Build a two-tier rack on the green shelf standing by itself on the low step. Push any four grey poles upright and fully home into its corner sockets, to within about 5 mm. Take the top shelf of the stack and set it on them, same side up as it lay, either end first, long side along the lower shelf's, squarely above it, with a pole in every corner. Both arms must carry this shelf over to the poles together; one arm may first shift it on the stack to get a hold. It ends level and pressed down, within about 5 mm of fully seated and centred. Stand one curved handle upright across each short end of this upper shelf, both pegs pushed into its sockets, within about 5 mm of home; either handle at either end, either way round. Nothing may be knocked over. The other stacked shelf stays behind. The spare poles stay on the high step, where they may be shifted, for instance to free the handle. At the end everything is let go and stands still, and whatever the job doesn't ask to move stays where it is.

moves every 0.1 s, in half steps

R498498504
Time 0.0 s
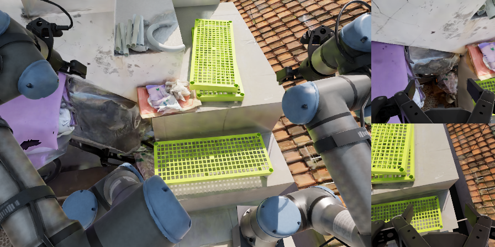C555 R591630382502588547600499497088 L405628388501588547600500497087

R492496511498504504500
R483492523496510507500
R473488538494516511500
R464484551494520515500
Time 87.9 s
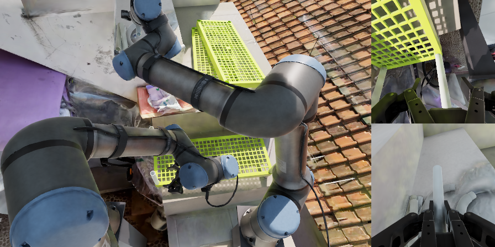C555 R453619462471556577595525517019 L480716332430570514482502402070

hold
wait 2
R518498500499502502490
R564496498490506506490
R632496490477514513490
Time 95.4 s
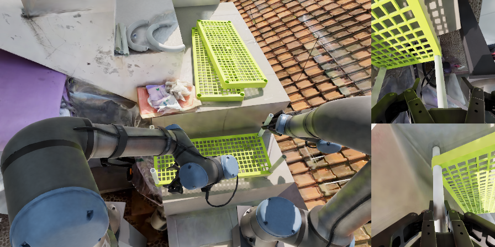C555 R593714395434569528465504406019 L480716332430570514482502402070

R501506498
R500506500
R500508500
R500508500
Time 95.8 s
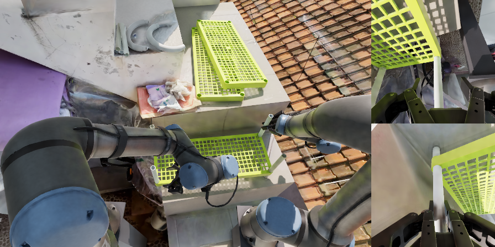C555 R593715395434569528465504406019 L480716332430570514482502402070

R500508500
R500506500
R500500500
hold
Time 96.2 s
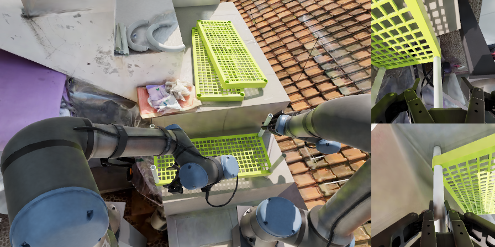C555 R593715396434569528465504406019 L480716332430570514482502402070

hold
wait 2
R500498500
R500496500
R502496501501500503490
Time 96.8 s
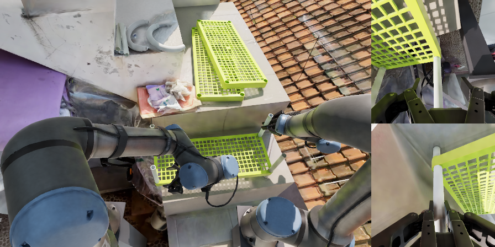C555 R593715396434569528465504406019 L480716332430570514482502402070

R501496503501500507490
R503496504502500510490
R503500504502500510490
R504500505500500509490
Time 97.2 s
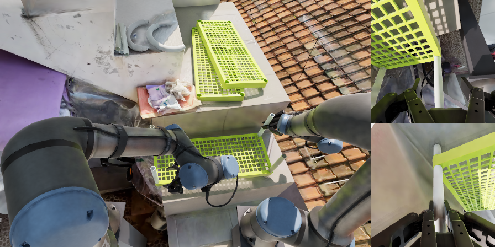C555 R594714396430566528465503407019 L480716332430570514482502402070

R503500504501500507490
hold
hold
hold
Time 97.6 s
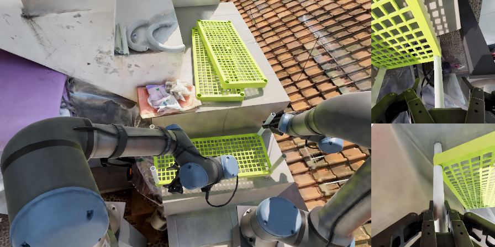C555 R594714397428564528465502407019 L480716332430570514482502402070

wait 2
R499502497
R501502498
R500504500
hold
R499504502
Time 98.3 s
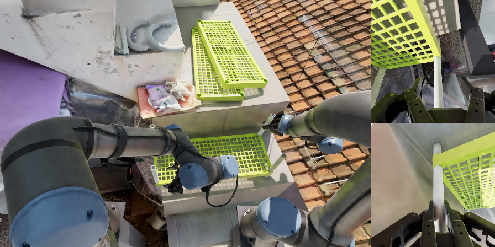C555 R594715397428564528464502407019 L480716332430570514482502402070

R499504502
R499506502
R499506502
R497506501498500499490
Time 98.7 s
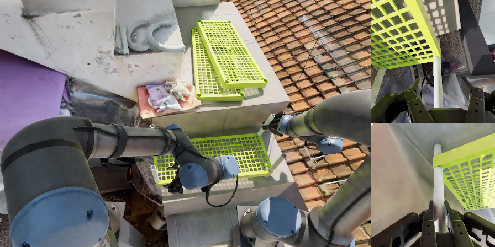C555 R594715397428564529464502407019 L480716332430570514482502402070

R498504499
R498504499
R500504500499500497490
R497506501
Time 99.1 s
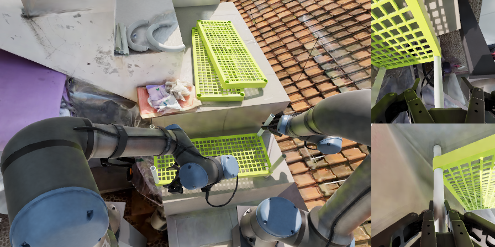C555 R594716397429565528464501407019 L480716332430570514482502402070

R497506501
hold
R497504501499500497490
R497504501
